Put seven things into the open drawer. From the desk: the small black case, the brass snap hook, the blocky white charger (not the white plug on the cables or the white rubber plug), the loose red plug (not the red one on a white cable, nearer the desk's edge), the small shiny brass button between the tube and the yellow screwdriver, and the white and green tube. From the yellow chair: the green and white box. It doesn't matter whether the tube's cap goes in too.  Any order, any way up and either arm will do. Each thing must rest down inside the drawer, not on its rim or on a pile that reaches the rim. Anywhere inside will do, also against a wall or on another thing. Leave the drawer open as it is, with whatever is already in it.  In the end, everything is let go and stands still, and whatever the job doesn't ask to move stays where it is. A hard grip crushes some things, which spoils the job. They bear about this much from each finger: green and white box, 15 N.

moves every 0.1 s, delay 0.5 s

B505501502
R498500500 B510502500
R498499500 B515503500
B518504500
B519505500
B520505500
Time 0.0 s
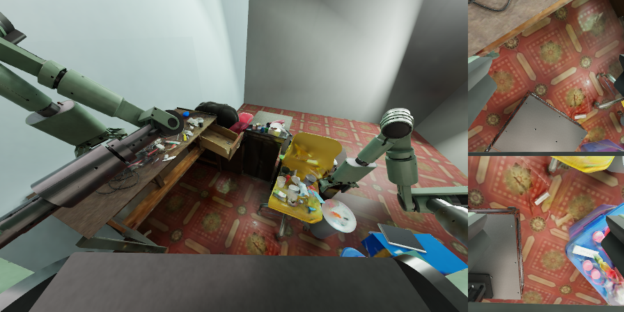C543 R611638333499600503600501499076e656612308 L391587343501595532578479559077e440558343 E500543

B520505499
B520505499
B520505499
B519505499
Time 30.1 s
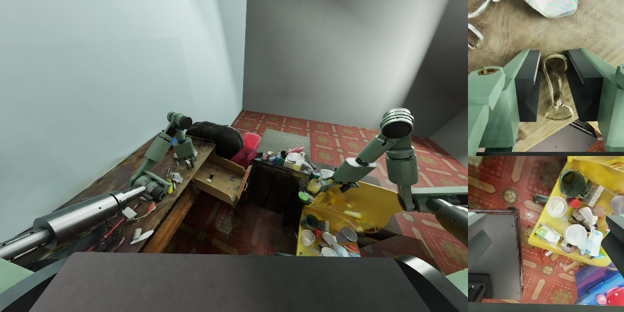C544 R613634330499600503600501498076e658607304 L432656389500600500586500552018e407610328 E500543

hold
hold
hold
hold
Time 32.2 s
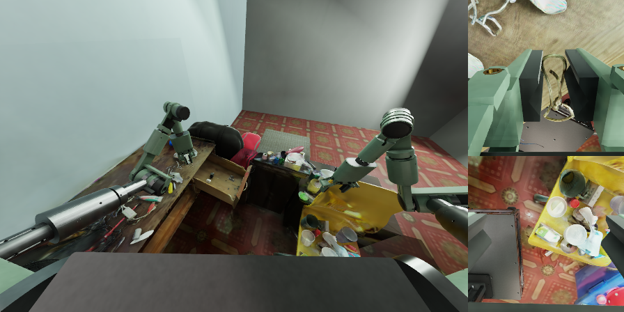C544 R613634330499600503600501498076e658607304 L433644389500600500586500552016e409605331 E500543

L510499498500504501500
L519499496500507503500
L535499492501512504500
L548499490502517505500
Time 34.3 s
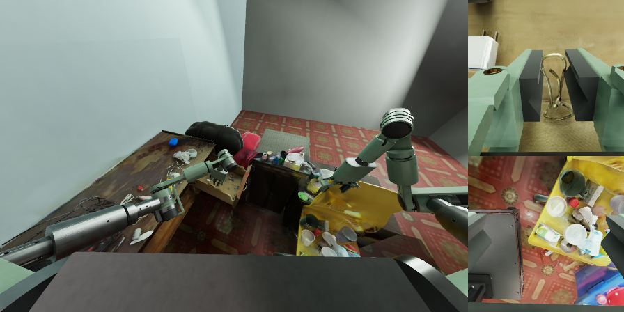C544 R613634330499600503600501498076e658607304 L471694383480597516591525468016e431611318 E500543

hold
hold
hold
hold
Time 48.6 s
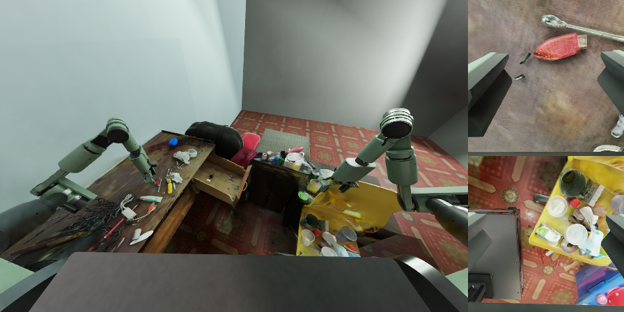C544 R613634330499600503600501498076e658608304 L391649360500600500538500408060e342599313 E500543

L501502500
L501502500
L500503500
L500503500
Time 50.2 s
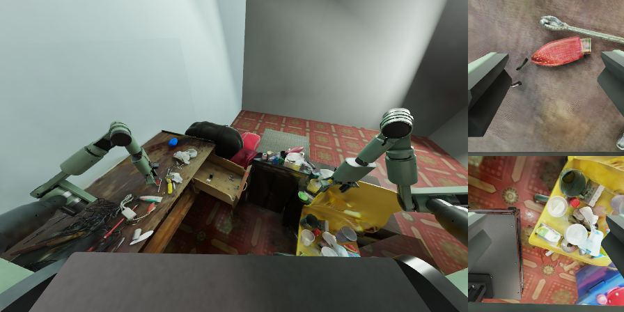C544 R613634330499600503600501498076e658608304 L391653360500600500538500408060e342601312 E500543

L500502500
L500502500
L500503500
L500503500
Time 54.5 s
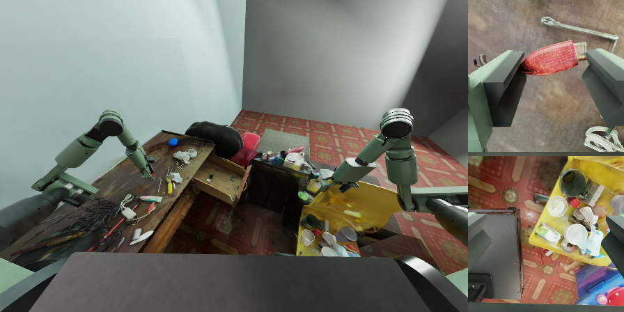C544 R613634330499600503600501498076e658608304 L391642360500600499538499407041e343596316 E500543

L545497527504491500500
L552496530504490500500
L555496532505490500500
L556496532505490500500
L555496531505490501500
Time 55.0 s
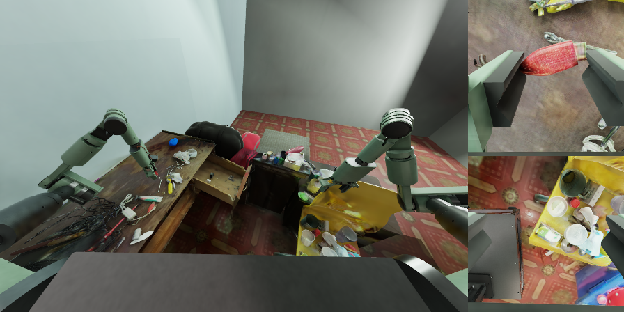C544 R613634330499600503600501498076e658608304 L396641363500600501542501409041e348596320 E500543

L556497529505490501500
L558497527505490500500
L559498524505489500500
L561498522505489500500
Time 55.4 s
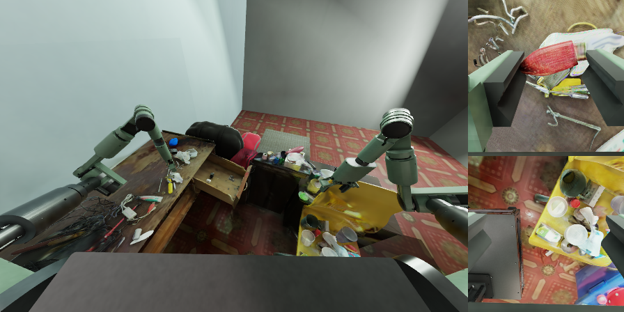C544 R613634330499600503600501498076e658608304 L418640376499600507557507418041e367596331 E500543

L561503519505490500500
L562506516505490501500
L553522512505490501500
L545537509505490500500
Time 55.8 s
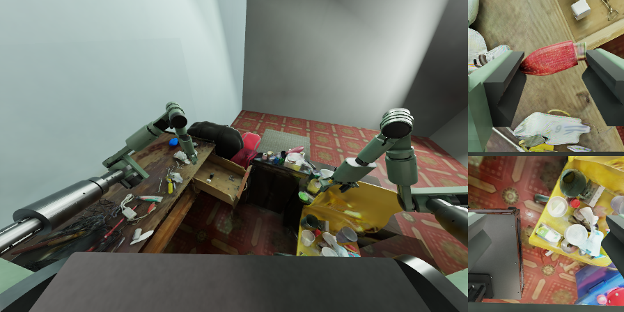C544 R613634330499600503600501498076e658608304 L443639387496599514570513430041e390592338 E500543

L528551503504489501500
L514558499505489501500
L506562496505490501500
L503564496504490500500e509520484
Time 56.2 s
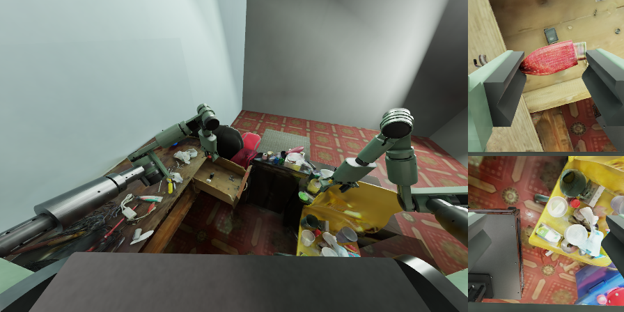C544 R613634330499600503600501498076e658608304 L469643395493598521581518444041e413589339 E500543

L499562503502493500500e510512488
L495560509501497501500
L495548510
L496537509
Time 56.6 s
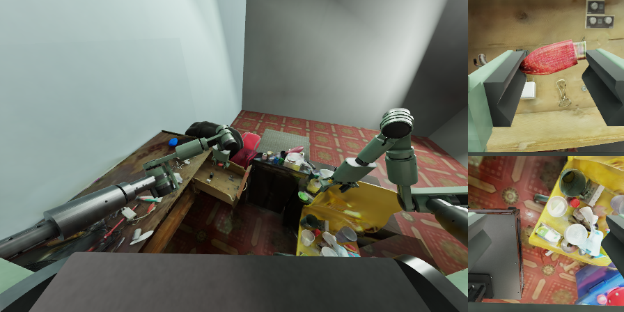C544 R613634330499600503600501498076e658608304 L480664396488596527589522460041e426595332 E500543

L497526508
L498520505
L499510503500500500515e506496499
L501501500500500500515e498498502
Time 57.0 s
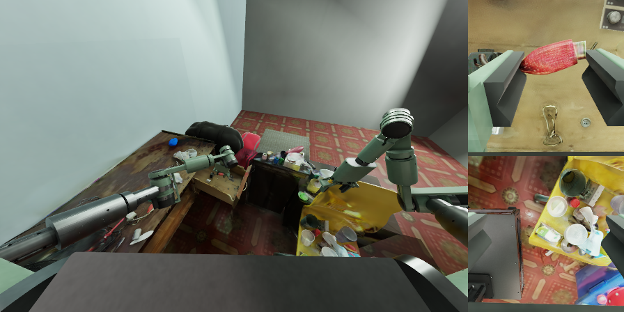C544 R613634330499600503600501498076e658608304 L478691399485595529592524470041e431601326 E500543

L500499501501500500512
hold
hold
hold
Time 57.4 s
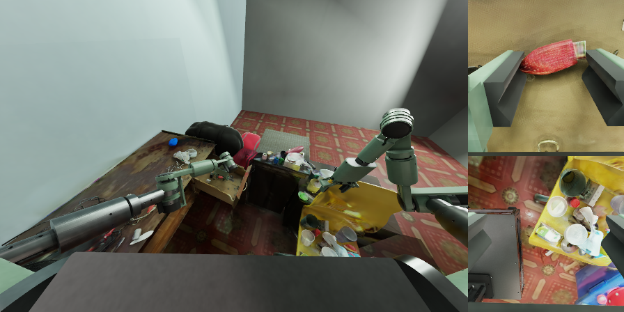C544 R613634330499600503600501498076e658608304 L477702401485595529592524470042e439601322 E500543

hold
hold
hold
hold
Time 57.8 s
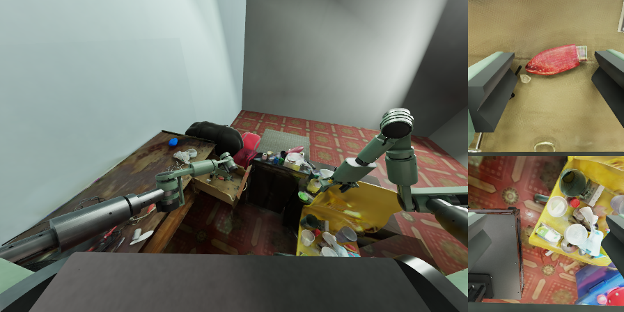C544 R613634330499600503600501498076e658608304 L478702402485594529592524470054e438600323 E500543

hold
L501491498
L503482495
L503467492
L505454488
L502445491498507500500
L501441495496513500500e473477524
L498439498496514500500e477471524
L497438499497515501500
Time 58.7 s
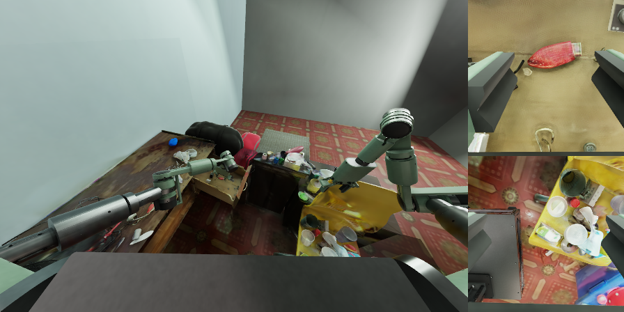C544 R613634330499600503600501498076e658608304 L479696399485595529592524470054e434600326 E500543

L492440495497514501496
L487442491496514500500
L472454483496515500500
L460467475496515501500
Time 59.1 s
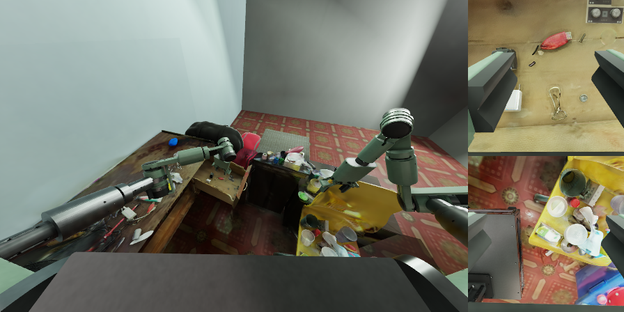C544 R613634330499600503600501498076e658608304 L480672395489596527587522457054e423594334 E500543

L452483470496515501500
L449494468496515500500
L447499467496514501500
L448499467496514501500
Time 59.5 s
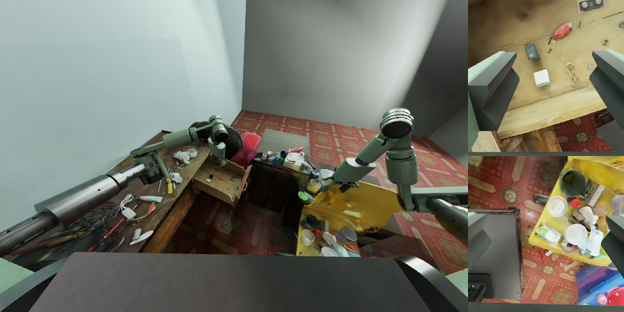C544 R613634330499600503600501498076e658608304 L475647392494597523575520437050e412585340 E500543

L448499466495515501495
L447499466495515501495
L447500467496514500495
L447500467496514500500e450506474
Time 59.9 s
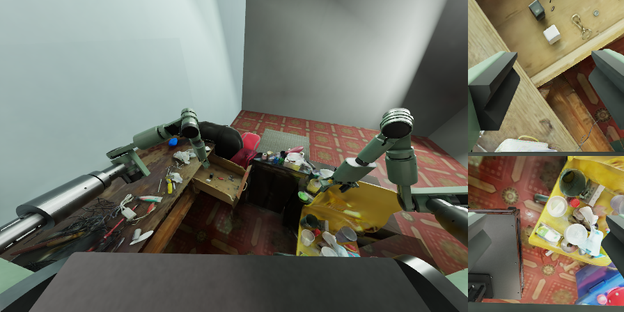C544 R613634330499600503600501498076e658608304 L455640379498598518557517419050e390586341 E500543

L448499466496514501500e453504472
L448499466496514501500
L448499466495515501500
L448500466495514501500
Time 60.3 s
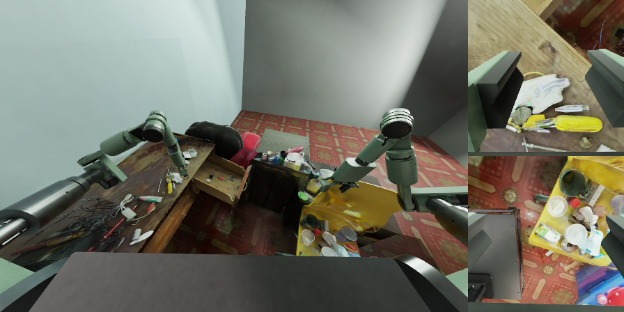C544 R613634330499600503600501498076e658608304 L432640364500599512536511407045e366589334 E500543

L450502468496513501495
L452504469496513501495
L471513480498507500500
L488521491e491511479
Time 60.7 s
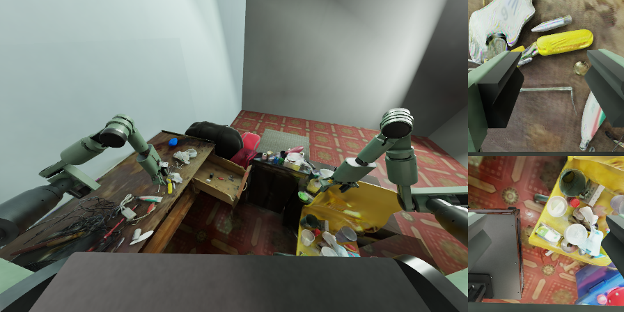C544 R613634330499600503600501498076e658608304 L409639350501600505512505401045e345589322 E500543

L496514496e500511491
L499504498
hold
hold
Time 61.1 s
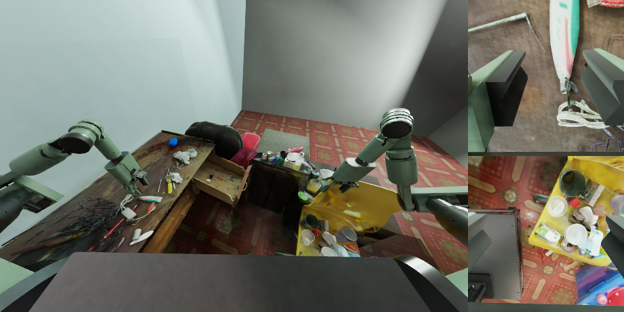C544 R613634330499600503600501498076e657608304 L389640338501600500492500400039e327586307 E500543

hold
L497507501500499501495
L495515501500499501495
L496519500500499501492
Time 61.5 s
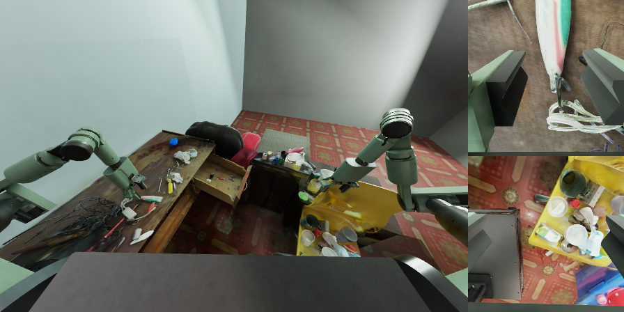C544 R613634330499600503600501498076e658608304 L387645336501600499492499400039e324588301 E500543

L497521500500499500495
L499518499
L499515499
L500508500499500500495e503508498
L500502499500500501495e503505500
L500500499500500500492
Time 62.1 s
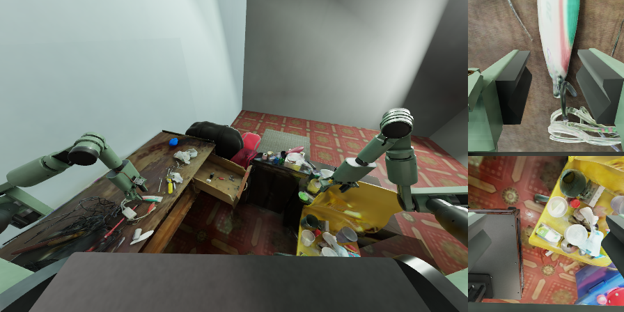C544 R613634330499600503600501498076e658608304 L386651337500600500493500400032e324590299 E500543

L500500500500500500492
L500500500500500500492
L500500500500500500492
L500500500500500500495
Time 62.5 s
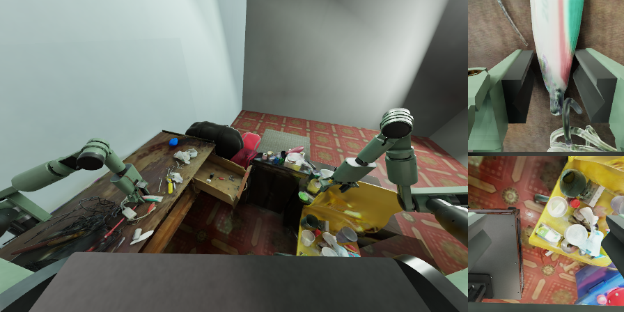C544 R613634330499600503600501498076e658608304 L386656336500600499493499400029e324593297 E500543

L500500500500500500495
L501490503500500500506
L502480506
L502471505
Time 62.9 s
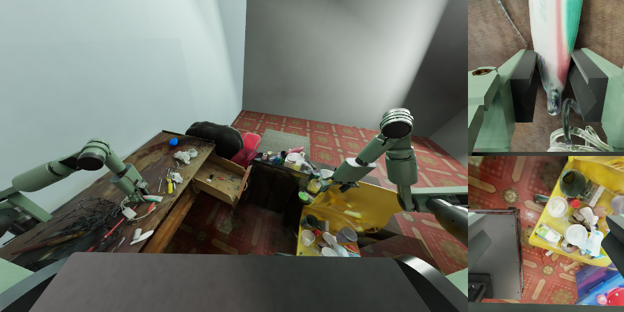C544 R613634330499600503600501498076e658608304 L386656336500600499493499400023e324593297 E500543

L500465502
L500474501
L500486501
L500494501e503502503
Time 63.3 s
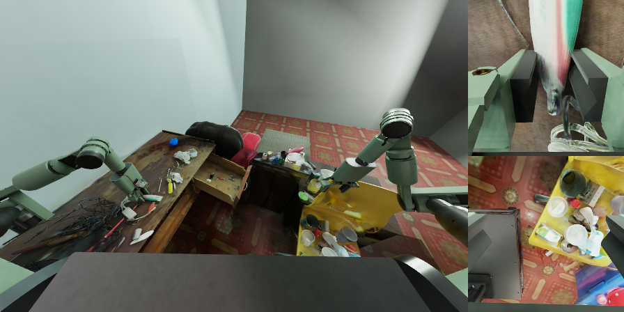C544 R613634330499600503600501498076e658608304 L386654337500600499492499400023e325592298 E500543

Le503504501
hold
hold
hold
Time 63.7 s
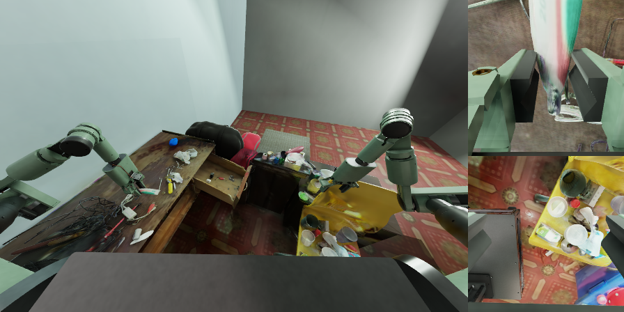C544 R613634330499600503600501498076e658608304 L387642338500600499493499400023e326588303 E500543

L507500506500498500500
L514499512501495500500
L526498524502492500500
L535498534502489501500
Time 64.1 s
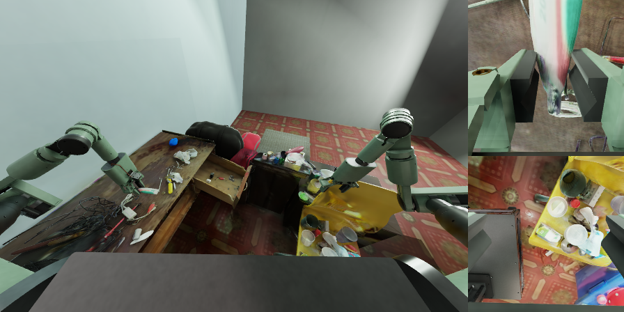C544 R613634330499600503600501498076e658608304 L386641338500600499493499400023e327588305 E500543

L542497539503487500500
L545497541503487500500
L545497542503487500500
L545497542503486500500
L546497542503486501500
